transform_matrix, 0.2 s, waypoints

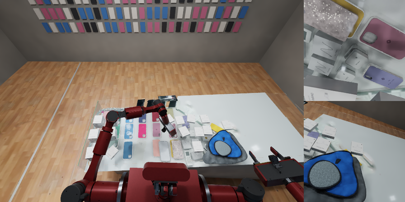R 182 -496 339, 91 -1 -41, 13 -95 30, 92. L 438 -75 42, 1 -24 -97, 86 49 -11, 92. Camera -65 34 1017, 65 3 -76, 3 -100 -2
right matrix: 0.388 0.127 0.913 0.182 0.322 -0.947 -0.005 -0.496 0.864 0.296 -0.408 0.339; gripper: 0.092
left matrix: -0.507 0.862 0.011 0.438 0.835 0.495 -0.240 -0.075 -0.212 -0.112 -0.971 0.042; gripper: 0.092

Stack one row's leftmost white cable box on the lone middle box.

right matrix: 0.388 0.127 0.913 0.182 0.323 -0.947 -0.006 -0.496 0.863 0.297 -0.408 0.339
left matrix: -0.417 0.904 0.098 0.448 0.851 0.426 -0.308 -0.148 -0.320 -0.045 -0.946 0.045
